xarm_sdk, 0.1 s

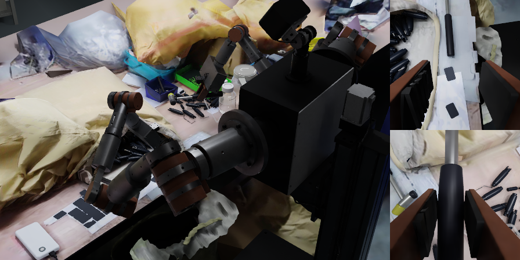R 640 -283 173, 29 37 -88, 79 -61 0, 22. L 558 70 177, -9 -49 -87, -99 17 0, 41. Base. Head 0 57. Camera -538 1155 1385, 52 -61 -60, -77 -64 0
right.set_servo_cartesian([639.9, -282.7, 173.4, 179.7, -27.8, 52.4])
right.set_gripper_position(265)
left.set_servo_cartesian([557.5, 69.7, 177.3, 180.0, -30.1, -99.8])
left.set_gripper_position(479)
base.move(0.0, 0.0, 0.0)
head.move(0.0, 57.3)

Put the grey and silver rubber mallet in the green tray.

right.set_servo_cartesian([669.9, -326.7, 178.4, 179.8, -27.8, 44.7])
right.set_gripper_position(0)
left.set_servo_cartesian([557.7, 69.6, 177.5, 180.0, -30.1, -99.7])
left.set_gripper_position(470)
